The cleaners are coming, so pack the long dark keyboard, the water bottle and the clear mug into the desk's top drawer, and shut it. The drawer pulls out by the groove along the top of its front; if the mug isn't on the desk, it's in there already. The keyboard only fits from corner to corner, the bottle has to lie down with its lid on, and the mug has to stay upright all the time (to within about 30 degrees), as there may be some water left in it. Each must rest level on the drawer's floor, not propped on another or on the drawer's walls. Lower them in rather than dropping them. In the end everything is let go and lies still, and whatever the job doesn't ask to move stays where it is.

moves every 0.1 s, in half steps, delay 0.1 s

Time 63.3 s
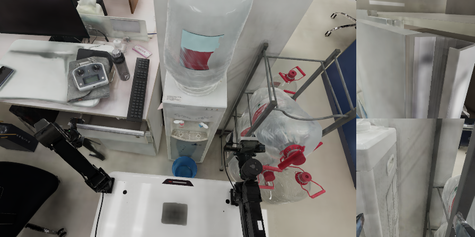C563 R573700341507508599600498493088 L366764369508575566511434574089

L493496468490500503500
L492498454488500501500
L491502441486498501500
L490504423482498501500
L487504411480498502500
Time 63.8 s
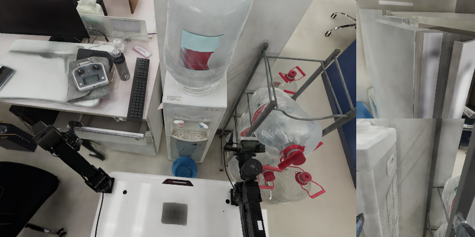C563 R573700341507508599600498493088 L365762361508578561512438578089

L489504415482498501500
L489504413480498502500
L487502411480498504500
L486502407478500504500
L490504429482500501500
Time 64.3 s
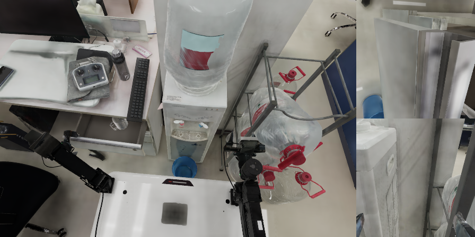C563 R573700341507508599600498493088 L363761344507584554512446583089

L490504431482500503500
L490502423482500503500
L488500405480498504500
L492502424482498501500
L492502426480500502500
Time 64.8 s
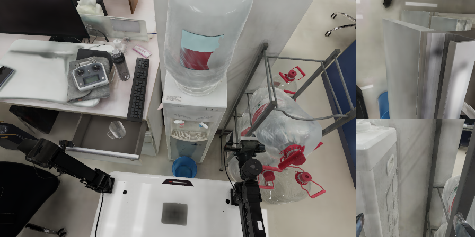C563 R573700341507508599600498493088 L360761327505589546512454588089

L492500424482502501500
L491498410480500502500
L494500426482500501500
L494498426482500501500
L492498422482502501500
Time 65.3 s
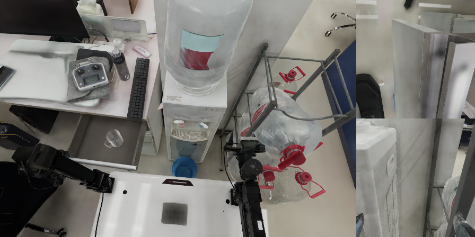C563 R573700341507508599600498493088 L358760314504592539513461591089

L492498424482500501500
L494498430482500501500
L495498440484502501500
L496500448488502501500
L496500454490500499500
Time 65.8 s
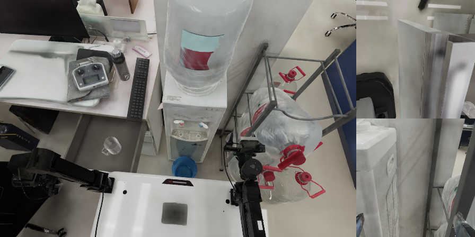C563 R573700341507508599600498493088 L356759302503595533514467594089

L501496492492502499500
L506492520492502501500
L508456527496514504500
L510422529505524508500
L525408536507534509500
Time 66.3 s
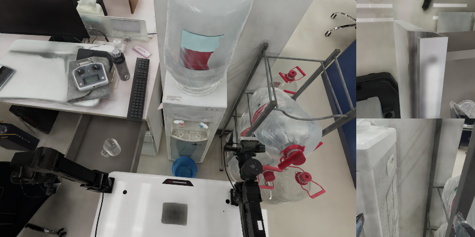C563 R573700341507508599600498493088 L356754304502596529520471594089

L546412550509540507500
L565420563511542507500
L574426570511542507500
L578430572511540507500
L578432572511540507500
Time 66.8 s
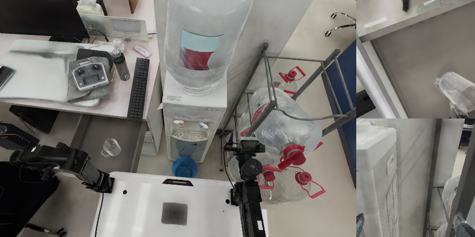C563 R573700341507508599600498493088 L367733319501594535554470578089

L578432570511538507500
L576430570511538507500
L570432566511536507500
L565436563509532507500
L556446551506526505500
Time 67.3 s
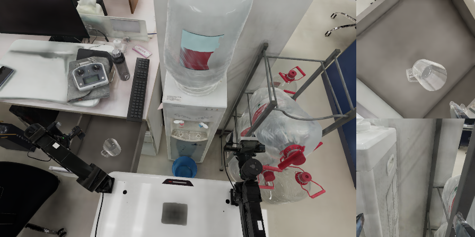C563 R573700341507508599600498493088 L383717336505591541579472554089

L546456540504520506500
L524476518502510502500
L508490505
L502496498
hold
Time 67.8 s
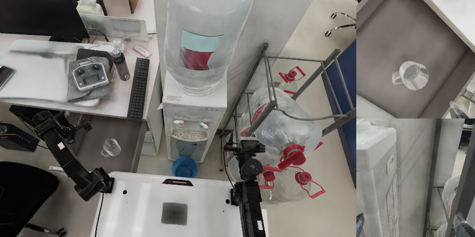C563 R573700341507508599600498493088 L388712342506591542584473546089

hold
hold
hold
hold
hold
hold
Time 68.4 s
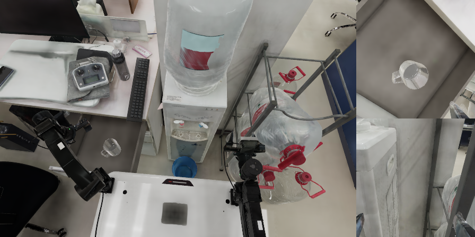C563 R573700341507508599600498493088 L388712341506591542584473546089

L514518503496508502500
L526536504495514506500
L534556503491520511500
L534562503491522513500
L524548504493518511500
L524546504495518512500
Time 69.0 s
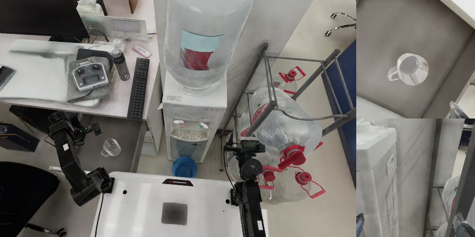C563 R573700341507508599600498493088 L396722342509593536591478535089

L531556505493520513500
L532560503493522513500
L531560505493522513500
L533560507493522515500
L531556507493520513500
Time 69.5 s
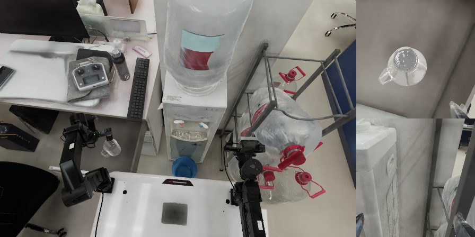C563 R573700341507508599600498493088 L406736343507596527598488516089

L525548506495516512500
L520540504495514510500
L516534503497510508500
L512528503497508508500
L506520501499506506500
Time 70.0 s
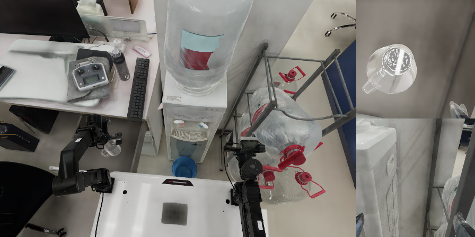C563 R573700341507508599600498493088 L411744344505597523600493505089

L504516502499504506500
L504516502499504506500
L506518500499506506500
L504516500498504504500
L504516500498504504500
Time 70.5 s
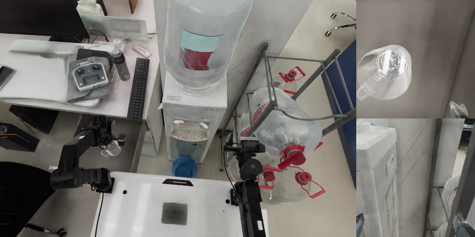C563 R573700341507508599600498493088 L414748345504598521600496500089

L504514500498504504500
L502510498
L498506498
L496504496
L496504496
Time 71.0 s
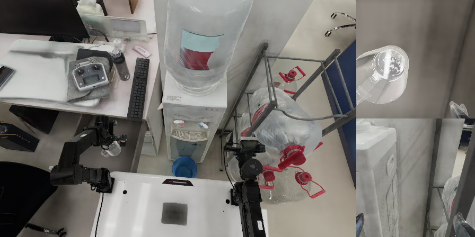C563 R573700341507508599600498493088 L415749345504598521600497498089

L496504496
L496504498
hold
hold
hold
hold
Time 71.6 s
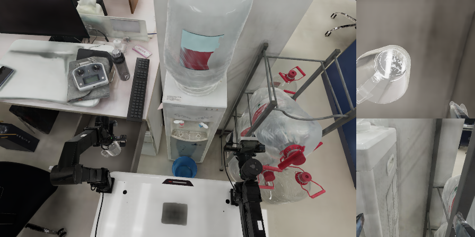C563 R573700341507508599600498493088 L414749345502598521600498499089

L500518502500500500460
L500538506500500500460
L501552512500500500460
L501554518502500502477
L502550520504500502489
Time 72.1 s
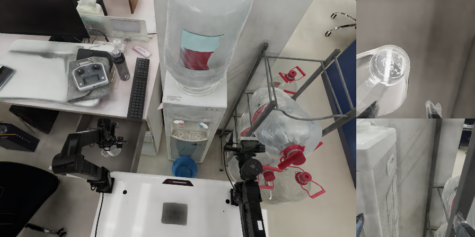C563 R573700341507508599600498493088 L414757345502598519600498498039

L500546518
L499538516
L499530512
L499516510
L500506506
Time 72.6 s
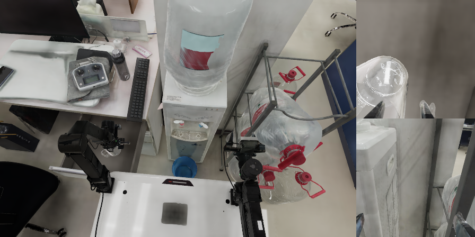C563 R573700341507508599600498493088 L414767348502598520600498498033

L500500502500500500468
L500500500500500500468
L500500500500500500482
L502500500500500498495
L504500500500500498495
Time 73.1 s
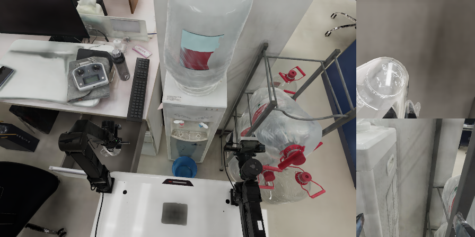C563 R573700341507508599600498493088 L414767348501598520600499499006

L504500500500500498495
L498478500
L490456503
L461460515500494500495
L436478525500488502495
L434490524498488504495
